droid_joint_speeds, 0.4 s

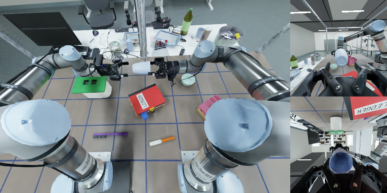R joints 84 -63 82 -27 -7 8, 589 -38 332, 0 100 -1, -100 0 0, 79. L joints -79 -119 -80 -161 11 181, 589 83 334, 0 -100 0, -100 0 0, 88. Camera 181 -34 810, 42 3 -91, -2 -100 -5

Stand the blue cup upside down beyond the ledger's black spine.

[0.00, 0.00, 0.00, 0.00, 0.00, 0.00, 0.55, -0.05, 0.00, 0.01, -0.01, -0.05, 0.00, 0.00]
